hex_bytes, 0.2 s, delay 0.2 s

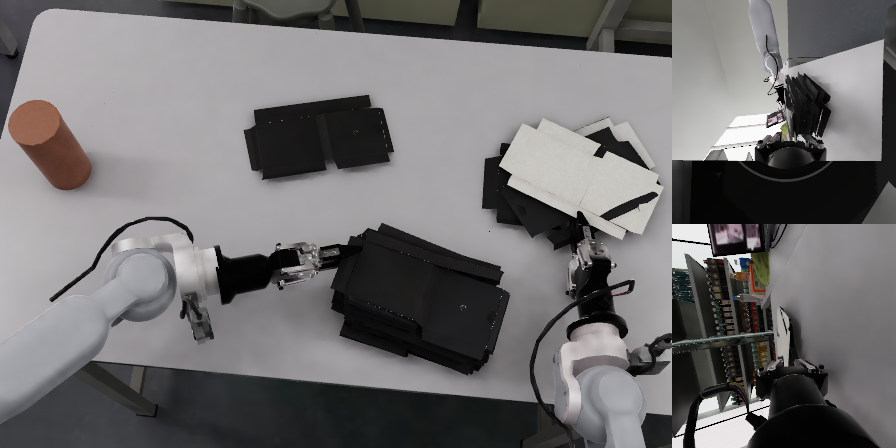R 357 1082 429, 2 26 97, -9 96 -25, 17. L 24 1024 357, 96 12 24, -13 99 5, 29. Camera 1117, 0 93 36, 100 0 0

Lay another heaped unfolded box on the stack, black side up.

7FF7887DA7FC801802FFF7867D97038028097FC972
